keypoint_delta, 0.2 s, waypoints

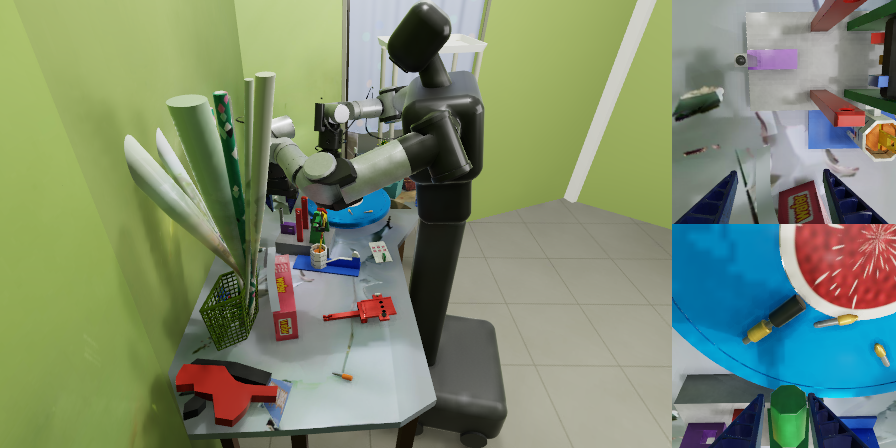R -28 752 1309, -5 97 -25, 98 0 -17, 30. L -174 690 1084, 4 98 21, 98 0 -18, 57. Camera 886, 0 57 82, 100 0 0

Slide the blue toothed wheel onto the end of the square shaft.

R502502512496500501504500499 L500500500504500499496500501
